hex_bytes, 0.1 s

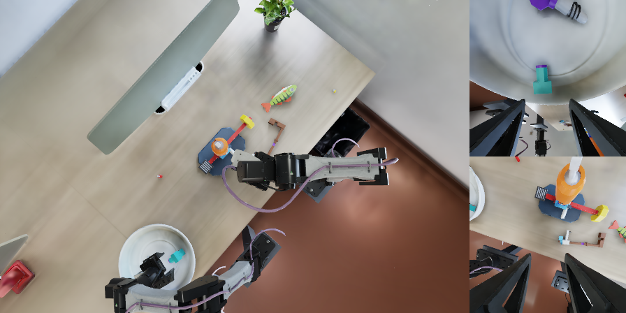R 57 918 44, -29 96 5, 38 7 92, 48. L -254 1080 -285, 26 94 20, -56 -2 83, 62. Camera 1176, 0 100 10, 100 0 0

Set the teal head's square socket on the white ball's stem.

80080080080080080075B8137FB81B7F87EF7F0502
